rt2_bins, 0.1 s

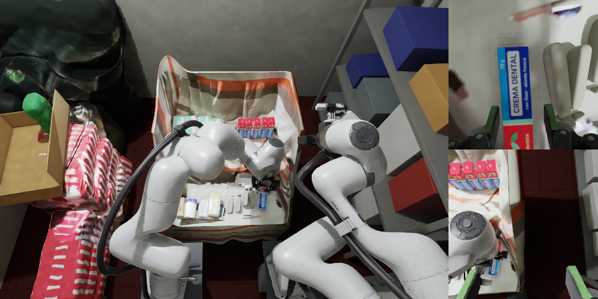R 349 -313 407, 48 -3 -88, -1 -100 2, 90. L 329 -189 -60, -28 5 -96, 18 98 0, 52. Camera -135 39 1240, 48 -3 -88, -3 -100 1

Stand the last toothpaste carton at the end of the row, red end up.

0 128 128 128 128 128 128 0 127 128 124 129 128 128 109
